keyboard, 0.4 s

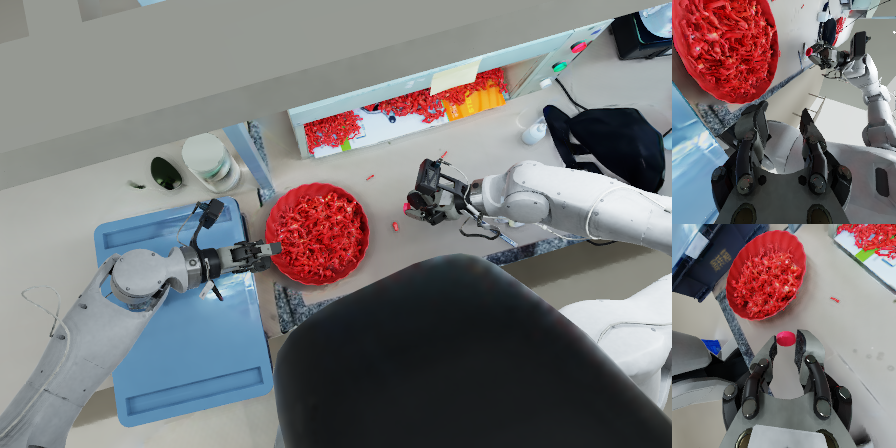R 166 912 204, -79 62 1, 28 34 90, 25. L -129 827 97, 81 53 25, 50 -85 18, 41. Camera 1040, 0 98 18, 100 0 0

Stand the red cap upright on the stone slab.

R> a39 r68 s9 i7 q9 j19 x6 L> d107 r4 w33 e6 l21 x1
